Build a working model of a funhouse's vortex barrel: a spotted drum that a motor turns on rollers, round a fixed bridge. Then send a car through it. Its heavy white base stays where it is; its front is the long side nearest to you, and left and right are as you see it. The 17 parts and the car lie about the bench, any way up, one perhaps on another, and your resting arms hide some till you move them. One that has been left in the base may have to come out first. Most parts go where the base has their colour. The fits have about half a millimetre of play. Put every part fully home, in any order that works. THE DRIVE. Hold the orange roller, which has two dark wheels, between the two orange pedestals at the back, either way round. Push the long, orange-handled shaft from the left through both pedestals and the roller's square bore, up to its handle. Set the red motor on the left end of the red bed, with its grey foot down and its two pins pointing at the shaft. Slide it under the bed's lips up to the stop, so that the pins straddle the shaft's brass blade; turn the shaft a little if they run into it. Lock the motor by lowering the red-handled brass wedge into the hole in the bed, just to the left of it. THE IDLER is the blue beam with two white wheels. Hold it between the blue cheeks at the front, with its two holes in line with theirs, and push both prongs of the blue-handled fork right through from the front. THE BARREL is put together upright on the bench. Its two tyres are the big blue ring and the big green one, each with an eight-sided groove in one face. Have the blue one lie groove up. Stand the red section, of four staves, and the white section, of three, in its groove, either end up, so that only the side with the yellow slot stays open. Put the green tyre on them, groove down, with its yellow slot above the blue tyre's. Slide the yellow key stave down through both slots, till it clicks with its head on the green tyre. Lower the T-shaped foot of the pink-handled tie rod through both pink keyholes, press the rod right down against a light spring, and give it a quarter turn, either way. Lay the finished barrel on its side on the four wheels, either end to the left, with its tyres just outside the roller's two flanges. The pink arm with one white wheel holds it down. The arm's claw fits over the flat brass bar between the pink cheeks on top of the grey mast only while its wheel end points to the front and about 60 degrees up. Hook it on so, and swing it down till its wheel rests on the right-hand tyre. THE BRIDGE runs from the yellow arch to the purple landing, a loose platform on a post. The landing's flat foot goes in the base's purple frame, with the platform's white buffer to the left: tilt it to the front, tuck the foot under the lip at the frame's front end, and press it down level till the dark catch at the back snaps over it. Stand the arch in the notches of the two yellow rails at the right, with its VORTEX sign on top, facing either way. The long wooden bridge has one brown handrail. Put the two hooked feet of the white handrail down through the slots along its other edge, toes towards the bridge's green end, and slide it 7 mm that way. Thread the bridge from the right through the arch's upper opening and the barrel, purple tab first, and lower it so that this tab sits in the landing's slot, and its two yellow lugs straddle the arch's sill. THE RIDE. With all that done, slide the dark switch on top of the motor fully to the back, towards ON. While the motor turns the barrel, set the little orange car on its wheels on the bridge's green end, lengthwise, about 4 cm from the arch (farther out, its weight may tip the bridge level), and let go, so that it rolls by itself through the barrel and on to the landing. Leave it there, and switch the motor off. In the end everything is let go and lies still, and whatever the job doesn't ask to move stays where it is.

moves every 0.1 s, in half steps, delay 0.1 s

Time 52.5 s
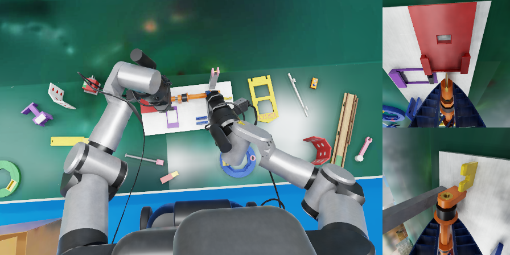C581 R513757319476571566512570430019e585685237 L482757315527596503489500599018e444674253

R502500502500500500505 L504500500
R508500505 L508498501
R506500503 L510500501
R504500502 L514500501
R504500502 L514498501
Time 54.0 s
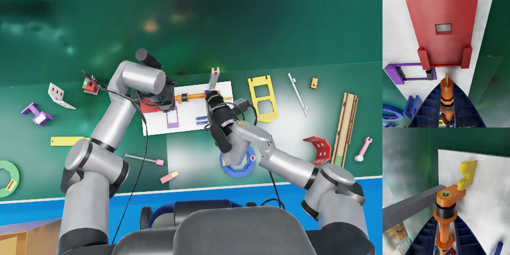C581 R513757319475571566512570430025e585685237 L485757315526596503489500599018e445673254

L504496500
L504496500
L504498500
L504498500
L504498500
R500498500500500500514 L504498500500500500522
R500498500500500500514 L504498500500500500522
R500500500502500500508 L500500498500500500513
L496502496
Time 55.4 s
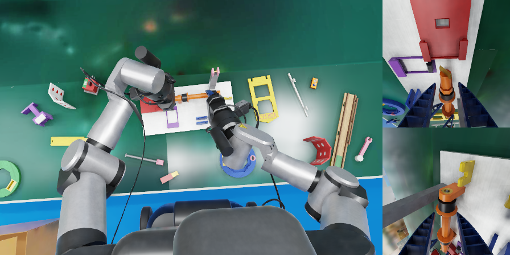C581 R514753315475570567512571430038e588685235 L485750315527596504489499599039e442672254

R511472471 L482466496
R506484483 L488484495
R501496494 L492498497
L492504495
L492502495
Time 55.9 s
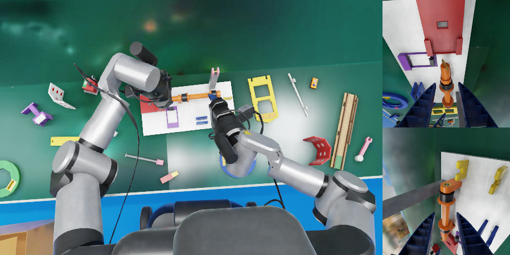C581 R516749312475570567511571430038e592684233 L484746315527596504489499599039e439672253

L492502495
L492504495
L492504497
L494502497
L494502497
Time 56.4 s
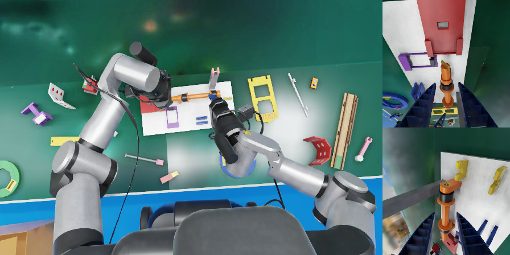C581 R516749312475570567512571430038e592684233 L483746315527596504489499599039e438672253

L494502497
L494502497
L494502497
L494502497
L496502498
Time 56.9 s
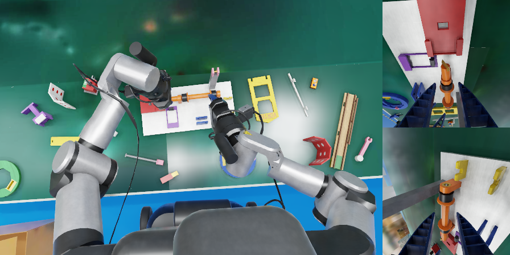C581 R516749312475570567512571430038e592684232 L483746315527596504489499599039e438672253

L496502498
hold
hold
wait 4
L484494502506510499515
L467488505512522499515
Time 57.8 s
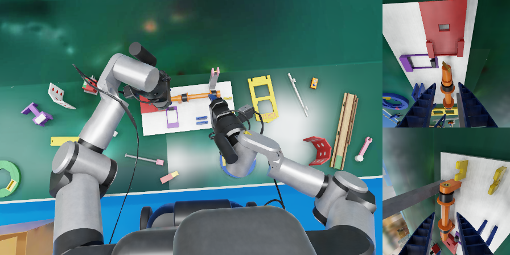C581 R516749312475570567512571430038e592684232 L482745315527596504492498600046e436672252

L445484506518532500522
L439482508522540498516
L427486508526542501523
L423488508530544503516
L421494508530546505508
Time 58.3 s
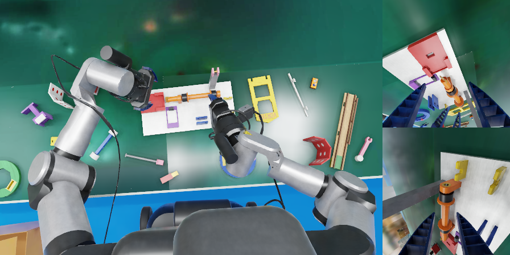C581 R516749312475570567512571430038e592684232 L465741317530594515530476592082e423671246

L421496508529546509500
L423498508529544511500
L425500506529544513500e464500464
L425504506529544515500e469500467
L425506508528542517500
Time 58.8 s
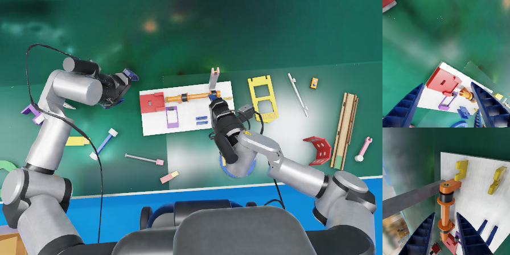C581 R516749312475570567512571430038e592684232 L445741319529592527569460560083e411669238

L423508506526542521500
L425510506526542523500
L425514506526542525500
L425518504523540527500
L427522504521540528500
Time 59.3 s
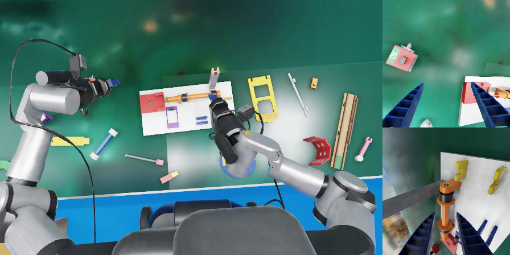C581 R516749312475570567512571430038e592684232 L425743322523589540594469516083e405667231

L427524504519540530500
L433526503517538530500
L437526503515534530500
L452526501512526523500
L460522502508520519500
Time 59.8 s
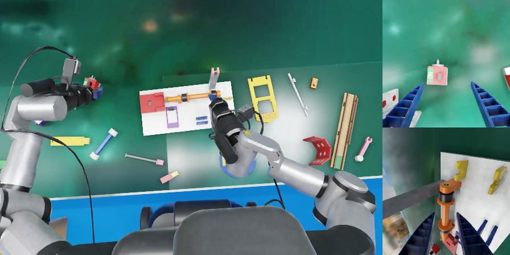C581 R516749312475570567512571430038e592684232 L410748323514587547598494482083e403667229

L480514500503512510500
L498506500
L506500503
L506500501
L504500500
